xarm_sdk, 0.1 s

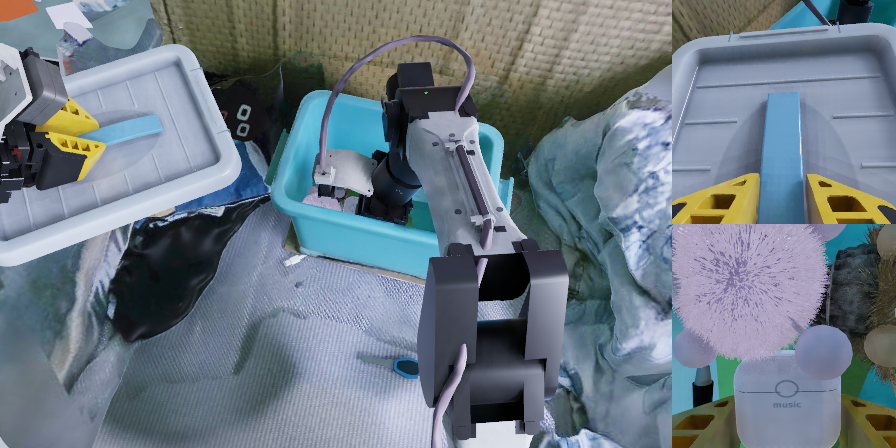R 470 14 36, -3 33 -94, 100 4 -1, 44. L 379 292 262, 54 -64 -55, -80 -58 -12, 22. Camera 110 -15 704, 45 9 -89, 20 -98 0
right.set_servo_cartesian([470.1, 14.3, 36.2, -179.3, -19.1, 92.2])
right.set_gripper_position(402)
left.set_servo_cartesian([378.6, 291.6, 261.9, -167.6, -56.1, -64.4])
left.set_gripper_position(200)

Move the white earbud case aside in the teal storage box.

right.set_servo_cartesian([468.8, -26.6, 44.9, -180.9, -15.0, 90.3])
right.set_gripper_position(303)
left.set_servo_cartesian([378.6, 291.5, 262.0, -167.6, -56.1, -64.4])
left.set_gripper_position(103)
